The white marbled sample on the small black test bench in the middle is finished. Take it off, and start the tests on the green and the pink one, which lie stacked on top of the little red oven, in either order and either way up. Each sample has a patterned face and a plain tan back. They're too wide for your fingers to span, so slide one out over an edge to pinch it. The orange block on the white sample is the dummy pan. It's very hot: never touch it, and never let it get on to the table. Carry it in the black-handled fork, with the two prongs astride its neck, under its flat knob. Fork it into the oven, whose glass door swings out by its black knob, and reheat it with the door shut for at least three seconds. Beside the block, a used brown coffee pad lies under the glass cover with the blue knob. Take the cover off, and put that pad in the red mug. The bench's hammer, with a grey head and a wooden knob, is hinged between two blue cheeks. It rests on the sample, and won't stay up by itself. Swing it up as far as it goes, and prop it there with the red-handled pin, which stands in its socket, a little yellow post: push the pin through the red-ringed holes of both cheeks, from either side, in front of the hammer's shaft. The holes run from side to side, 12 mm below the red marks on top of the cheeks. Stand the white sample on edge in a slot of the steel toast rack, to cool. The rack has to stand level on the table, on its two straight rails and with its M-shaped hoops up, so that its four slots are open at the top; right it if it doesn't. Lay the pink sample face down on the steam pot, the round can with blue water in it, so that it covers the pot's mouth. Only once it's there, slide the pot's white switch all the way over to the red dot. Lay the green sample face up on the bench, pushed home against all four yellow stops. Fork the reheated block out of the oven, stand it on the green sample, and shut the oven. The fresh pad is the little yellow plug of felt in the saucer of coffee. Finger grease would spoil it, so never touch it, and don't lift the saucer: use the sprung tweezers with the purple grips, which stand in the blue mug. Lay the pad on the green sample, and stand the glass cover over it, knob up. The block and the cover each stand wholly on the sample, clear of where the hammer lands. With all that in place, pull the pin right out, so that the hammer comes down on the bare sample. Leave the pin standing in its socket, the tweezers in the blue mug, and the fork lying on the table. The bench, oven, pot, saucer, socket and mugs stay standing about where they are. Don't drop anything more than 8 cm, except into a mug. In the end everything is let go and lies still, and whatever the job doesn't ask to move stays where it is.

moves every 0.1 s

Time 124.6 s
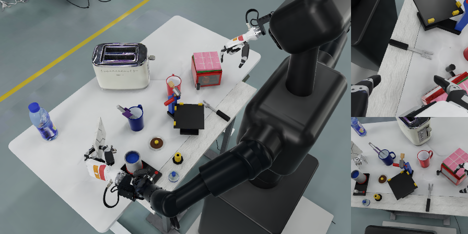C554 R567733495473576441409500541074e660669485 L430744394488499599401501488009e497698321

L501509500e510516498
L503515497
L502512499
L501507501
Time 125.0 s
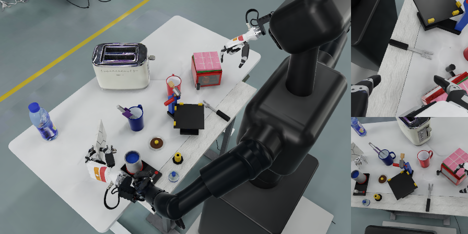C554 R567733495473576441409500541074e660669485 L430748394487500599401501487009e500703321

L501506501e508513500
L501504501e509513498
L503508498
L502505499
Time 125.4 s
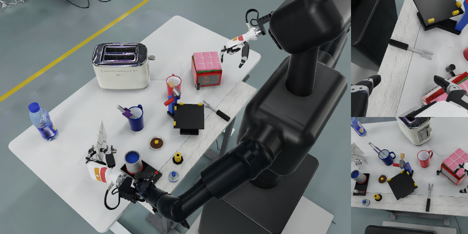C554 R567733495473576441409500541074e660669485 L430749394487500599401501487009e502706321

hold
hold
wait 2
L500502500500499500494
L499504499499498499494
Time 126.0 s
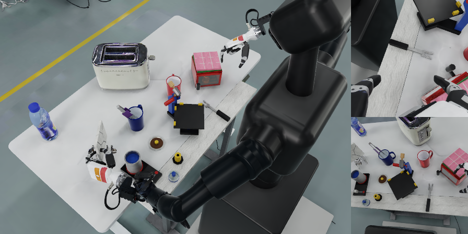C554 R567733495473576441409500541073e660669485 L430750394487500599401502487009e502706321

L499505499
L500505499e507509499
L500505500e509511500
L503511498
